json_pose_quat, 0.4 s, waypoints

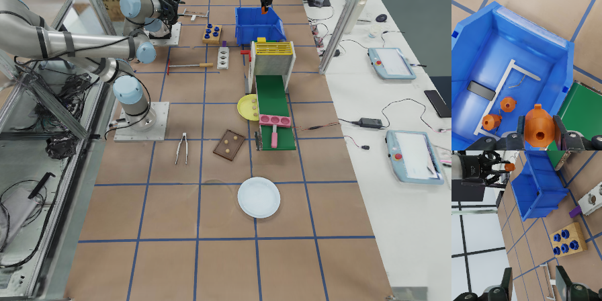R 227 21 365, 52 73 -44, -25 -36 -90, 48. L 666 275 225, 14 0 -99, 46 -89 6, 32. Camera 427 -1124 998, 0 50 -87, 100 -1 -1
{"right": {"position": [0.227, 0.021, 0.365], "rotation": [0.505, -0.808, 0.256, -0.161], "gripper": 0.048}, "left": {"position": [0.666, 0.275, 0.225], "rotation": [0.016, 0.969, 0.238, 0.070], "gripper": 0.032}}

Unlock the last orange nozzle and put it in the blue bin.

{"left": {"position": [0.685, 0.303, 0.110], "rotation": [0.006, 0.967, 0.253, 0.022], "gripper": 0.000}}
